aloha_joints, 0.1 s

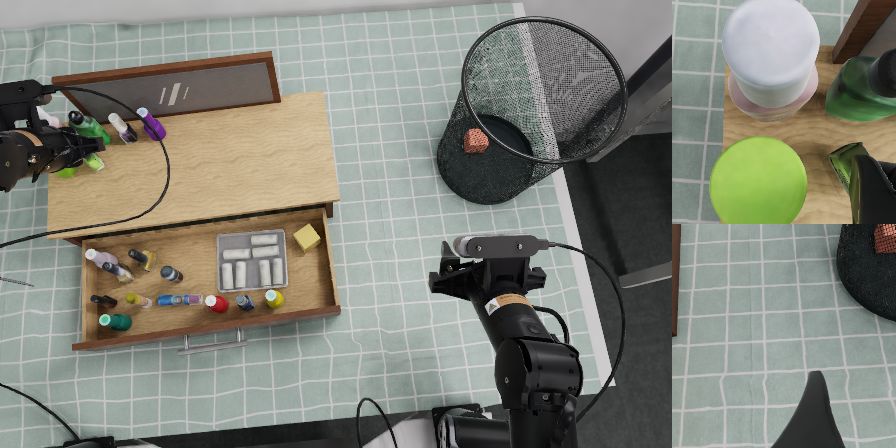R joints -10 47 -37 12 38 -12, 253 -306 215, 71 -3 -71, -4 -100 0, 61. L joints -9 103 -91 6 52 -14, 466 255 195, 51 2 -86, 5 -100 1, 15. Camera 124 -103 842, 28 -3 -96, -9 -100 1
[-0.150, 1.793, -1.596, 0.108, 0.908, -0.238, 0.15, -0.180, 0.827, -0.647, 0.204, 0.670, -0.212, 0.61]

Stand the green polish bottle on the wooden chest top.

[-0.151, 1.793, -1.551, 0.113, 0.870, -0.247, 0.00, -0.180, 0.827, -0.647, 0.204, 0.670, -0.212, 0.63]
